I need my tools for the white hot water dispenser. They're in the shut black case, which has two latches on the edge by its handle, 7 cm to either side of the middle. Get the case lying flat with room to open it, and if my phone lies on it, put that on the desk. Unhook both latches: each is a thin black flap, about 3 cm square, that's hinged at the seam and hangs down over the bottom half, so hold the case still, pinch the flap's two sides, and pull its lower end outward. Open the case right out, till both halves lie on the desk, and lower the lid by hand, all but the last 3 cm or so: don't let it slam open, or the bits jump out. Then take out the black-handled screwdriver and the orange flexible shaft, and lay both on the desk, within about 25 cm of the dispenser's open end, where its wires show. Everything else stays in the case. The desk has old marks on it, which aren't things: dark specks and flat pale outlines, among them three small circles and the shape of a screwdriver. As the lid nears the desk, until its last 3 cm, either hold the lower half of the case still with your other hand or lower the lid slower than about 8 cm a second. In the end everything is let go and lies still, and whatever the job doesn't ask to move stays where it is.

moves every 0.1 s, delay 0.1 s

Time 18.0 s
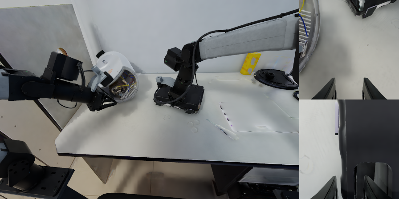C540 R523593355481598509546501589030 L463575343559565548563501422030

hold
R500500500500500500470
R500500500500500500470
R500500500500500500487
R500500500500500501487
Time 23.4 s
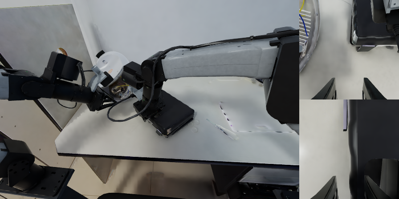C540 R493593334486598515582503557030 L463575343559565548563501422030

R506491506504501498500 L524510478499502501500
R507483505504501498500 L523512479498500501500
R508472502504501498500 L521515481498498501500
R509463501505501498500 L520516481499497501500
R514457510503499504500 L519514482499496500500
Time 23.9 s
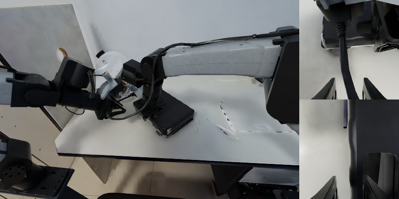C540 R493591333487598514582503558030 L474578333561567542556501417030

R519453519502496509500 L517514484500495500500
R519457522502496510500 L511513490500495500500
R524464526503490510500 L512513489500495500500
R525476523504484509500 L514513486500495499500
R525485519506477509500 L519514481501495499500
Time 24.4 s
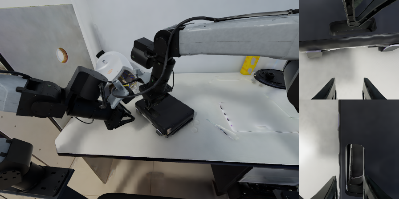C540 R498578337477597510578512562030 L482582326560568542556501417030

R522484518509474510500 L521514480501495498500
R520481520513473513500 L521514483502494497500
R518478521515473514500 L521512486502493496500
R517479520517474515500 L522512489502492495500
R516479520519474515500 L522512491503492495500
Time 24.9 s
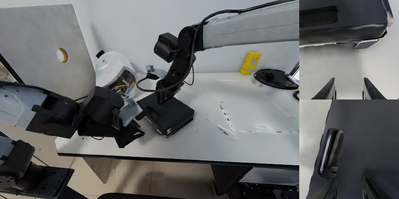C540 R508577341464593504555518581030 L491589315559569542555503417030

R516483519520475514500 L521516498503493494500
R514485518520477513500 L518517504503494494500
R510486516518482511500 L512513507502494494500
R506494513515487508500 L509508506502495494500
R504499510512491506500 L507505504502496495500
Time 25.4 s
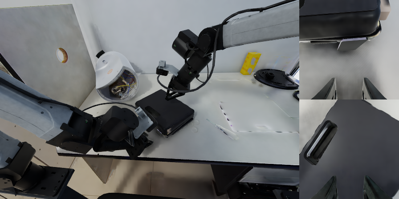C540 R515575346449586505531513594030 L497598313558568545559504419030

R504503509510495505500 L504507503501497496500
R504503508509497504500 L501508503501498498500
R504500508509498504500 L500508503
R504498510509498503500 L499508502
R505497510508499503500 L498509502
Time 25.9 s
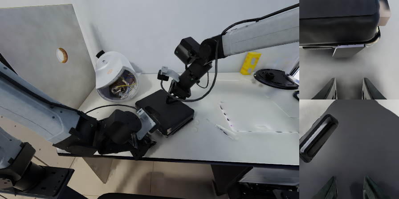C540 R515580345446584505523509597030 L500600313560565546560502420030

R506497510508499503500 L497510502
R507499509507500503500 L496510502
R507497508506500502500 L495510501
R506493508506501502500 L493510501
R505491508506501502500 L492510500500498503500
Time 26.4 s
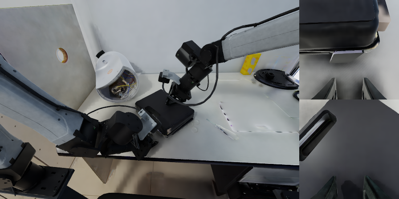C540 R515583346444583505520507598030 L501600314562563547560501420030

R505492507505501501500 L491510500500498503500
R506492507505501501500 L491510500500498503500
R506492507505502501500 L491510500499499503500
R506493506504502501500 L491510500499499503500
R504495505503501500500 L491510500499499503500
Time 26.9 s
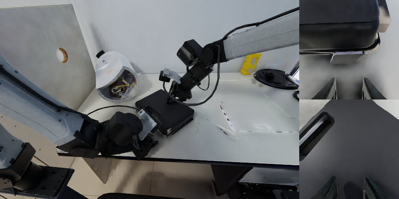C540 R516581347443582507520506598030 L502600314562562548561501421030

R502498504 L492510499499500504500
R501501502 L492510499499500504500
R501502502 L492510499499500505500
R500502501 L492510499499500505500
L493508499499500504500
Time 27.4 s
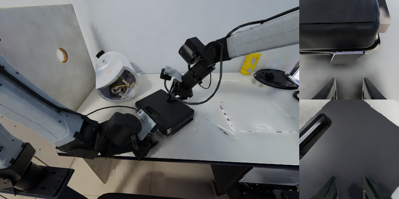C540 R517580348442581509521503598030 L502600314563561548561500421030

L493508499499500504500
L493508499499500504500
L494508498499500504500
R500506500 L497500499499500504516
R500511499 L500492499499500504516
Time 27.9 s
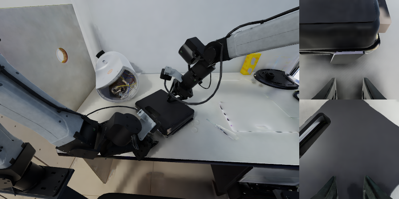C540 R517580348443581510521503598030 L502600314563561548561500421033

R500520499 L500493502499500504509
R500529498 L501493505500500503500
R501535498 L503493506
R500536499 L504492507
R500534500 L505492507
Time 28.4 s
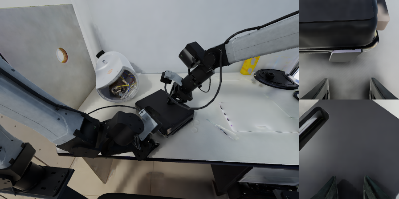C540 R517584348442581511521502598030 L501600314560564548561502421045

R500527499 L509493509
R503527497497501497500 L512493509
R505528495496501496500 L514493510
R506528494495501496500 L513494507501503499500
R507528494495501495500 L513494506501503498500
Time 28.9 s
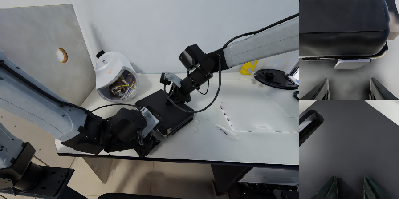C540 R515585349439578514521499598030 L502600316559565548562502422045

R507528493494501495500 L513495506501503498500
R507527493494501495500 L513495505501503498500
R508527492494501494500 L511497503501503499500
R508527492494501494500 L509500501500503499500
R509527492494501494500 L508500501500503499500
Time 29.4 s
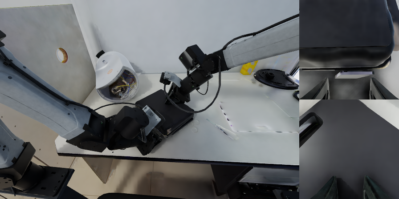C540 R515585350438577514520499598030 L504600318559564549562502422045

R509527492494501494500 L507499501500503499500
R509527492494501493500 L506499500500503500500
R509527491494501493500 L506499500500503500500
R509527491494501493500 L506499500500503500500
R509527491494501493500 L506499500500503500500
R509527491494501493500 L506499500500503500500
R509527491494501493500 L506499500500503500500
R509527492494502493500 L504500500500503500460
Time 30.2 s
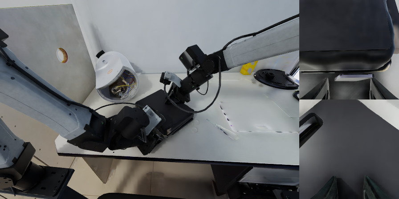C540 R515585350437577514520499598030 L504600318559564549563502422045

R509527491494501493500 L502500500500503500460
R509527491494501493500 L501500499500503500475
R510527491494501493500 L501500499500503500477
R510527491493501493500 L501500500500503500477
R510527491493501493500 L501500500500503501477
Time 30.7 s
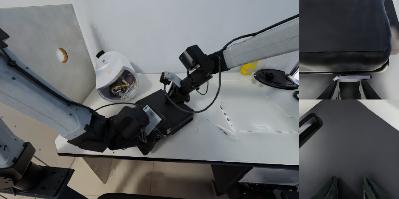C540 R515585350437576514520499598030 L505600318560563549562502422024

R510527490493501493500
R510527490493501493500
R510527491493501492500
R510527491493501492500
R509526491494501493500
R509526491494501493500
R509526491494501493500 L499500499496503506490
R510527491493502493500 L498500498492503511490
R510527490493501492500 L497499497488503516490
R510526490493501492500 L496499496487503519490
R509526491494501493500 L495499496486503520490
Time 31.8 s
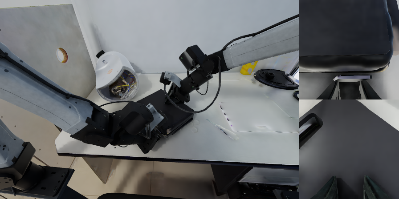C540 R515585350437576514520499598030 L504600318554572544562502422024

R509526491494501493500 L495500496486503520490
R509526491494501493500 L495500496486503520490
R509526490494501492500 L495499496486503519490
R510526490493501492500 L496499496486503519490
R510526490493501492500 L496499496486503519490
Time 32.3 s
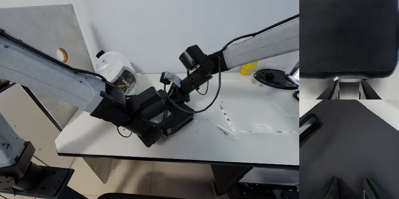C540 R515585350437576514520499598030 L503600317534590529562502421024

R509526491494501493500 L496499496486503518490
R509526491494501493500 L497499497487503518490
R509526491494501493500 L498499498491503512490
R509526490494501492500 L499501498495503507490
R509526490493501492500 L500501499498503502490
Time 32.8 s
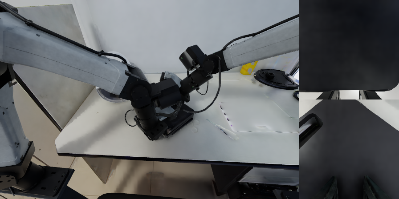C540 R515585350437576514520499598030 L502599316513598514561503421024

R510526490493501492500 L502501500
R509526491494501493500 L502501500
R509526491494501493500 L502501500
R509526491494501493500 L502501500
R509526490494501493500 L502501500
R509526490493501492500 L502501500499503500523
R510526490493501492500 L502501500499503500523
R510526490493501492500 L502501500499503500520
R509526491494501492500 L508494502500502496500
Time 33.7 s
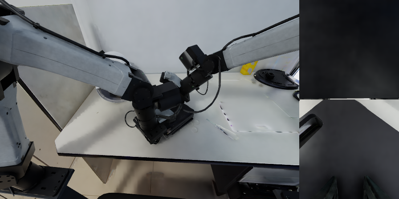C540 R515585350437576514520499598030 L500602315509599512560504420045

R509526491494502492500 L511490503501501494500
R509526491494502492500 L511490503502501495500
R509526491494501492500 L497486500502500492500
R510526491494501492500 L483481496503500489500
R509526491494501492500 L475479494503499489500
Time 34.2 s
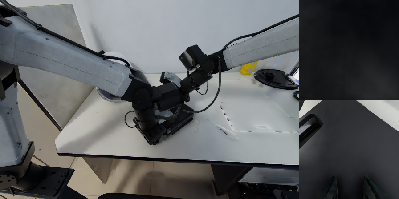C540 R515585350437576514520499598030 L498602315510599511559504419045

R509526491494502492500 L478480509505499482500
R509526491494502492500 L486485526508499476500
R509526491494501492500 L486492537511499473500
R510526491494501492500 L490491541514500471500
R509526491494501492500 L498487541518501469500
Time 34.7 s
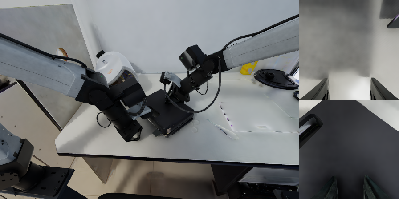C540 R515585350437576514520499598030 L482600320524595517562498422045

R509526491494501492500 L501484543521502469500
R509526491494502492500 L503481545524502470500
R509526491494502492500 L502480547525502472500
R509526491494501492500 L507481534520502479500
R509526490494501492500 L516485531517502484500
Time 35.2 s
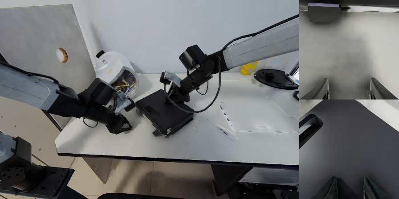C540 R515585350437576514520499598030 L473600334548580536563497423045

R509526491494501492500 L522489528514502487500
R509526491494501492500 L523494528512502489500
R509526491494501492500 L519495527511501490500
R509526491494502492500 L515494520509501492500
R509526491494502492500 L515494515506501494500
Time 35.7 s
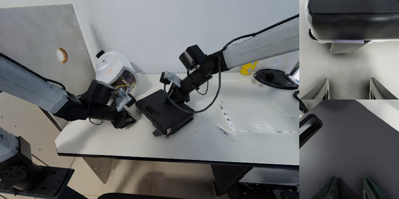C540 R515585350437576514520499598030 L477600343556569545562501422045

R509526491494501492500 L514495511504500496500
R509526491494501492500 L513495509502500496500
R509526491494501492500 L512496508502500497500
R509526491494501492500 L511496508501500497500
R509526491494501492500 L510496507
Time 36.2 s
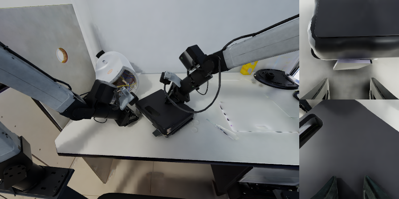C540 R515585350437576514520499598030 L480600346558566547562502421045

R509526491494502492500 L508500505
R509526491494501492500 L506503503
R509526491494501492500 L505502502
R509526491494501492500 L504502501
R509526491494501492500 L502503500
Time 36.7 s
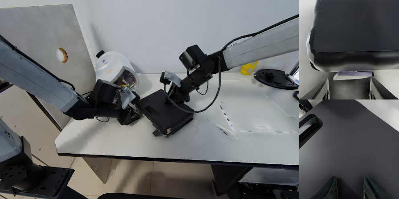C540 R515585350437576514520499598030 L482600347559565548562502421045

R509526491494502492500 L502503500
R509526491494502492500 L502503500
R509526491494501492500 L502503500
R509526491494501492500 L501503499
R509526491494501492500 L500502499
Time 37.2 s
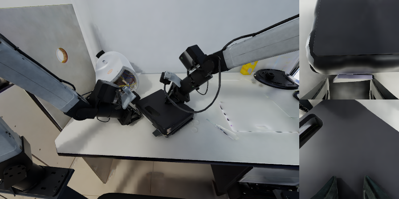C540 R515585350437576514520499598030 L483600348560564548562502421045

R509526491494501492500 L500503498
R509526491494502492500 L499502498
R509526491494502492500 L500502499499500501460
R509526491494501492500 L499501500499499501460
R510526490494501492500 L499501499499500501475
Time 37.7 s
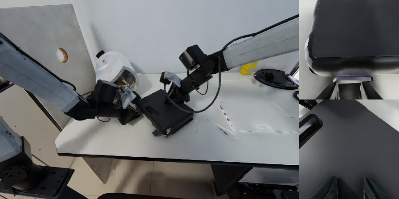C540 R515585350437576514520499598030 L483600348560564548562502421025

R510526490494501492500 L499501499499499501477
R510526490493501492500 L499501499499499501477
R510526490493501492500 L499501500499499501477
R510526490494501492500 L498501500
R510526490494501492500
R510526490493501492500
R510526490493501492500
R510526490494501492500
R510526490494501492500
R510526490494501492500 L498500499495499506490
R510526490493501492500 L498500498491499512490
R510526490493501492500 L497500497488499516490
R509526489493501493500 L495499496486499518490
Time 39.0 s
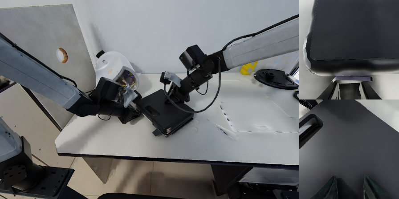C540 R515585351437576515521498598030 L483600348556569545561502421024

R508526488493501493500 L494499494486499518490
R508526487493501492500 L493499493486499519490
R508526488493501492500 L494499494486499518490
R508526487493500492500 L494498494486499518490
R508526487493500492500 L494498494487499518490
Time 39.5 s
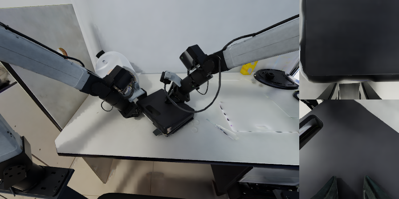C540 R515585351437576515521498598030 L482600348537587531561502421024

R508526488493501492500 L494498494487499518490
R508526488493501492500 L495497495487499517490
R508526487493501492500 L495497495487499517490
R508526487493501492500 L496498496491499512490
R508526487493501492500 L497499496495499506490
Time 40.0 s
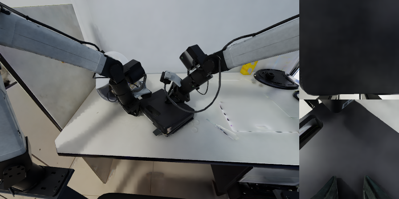C540 R515585351437576515521498598030 L481599347515598515560503420024

R508526487493501492500 L498500497
R508526488493501492500
R508526487493500492500
R508526487493500492500
R508526488493501492500
R508526488493501492500
R508511487493501492540
R508496487493501492540
